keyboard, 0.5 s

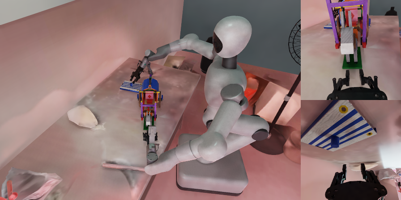R -148 914 1279, -56 74 -37, 56 2 -83, 34. L -3 953 758, -5 24 97, 100 3 4, 24. Camera 1016, 0 66 75, 100 0 0

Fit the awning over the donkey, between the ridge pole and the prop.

R> d6 f21 w31 k1 e3 j1 L> x1
